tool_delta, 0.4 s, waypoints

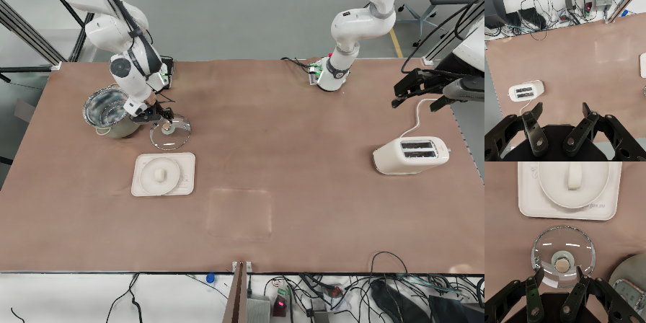R -417 836 510, 0 100 0, -99 0 -13, 70. L 419 419 293, 1 100 -3, -99 1 13, 84. Camera 935, -2 94 34, 100 2 0

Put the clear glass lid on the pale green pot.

R498502542500499500501 L500500500500500500501
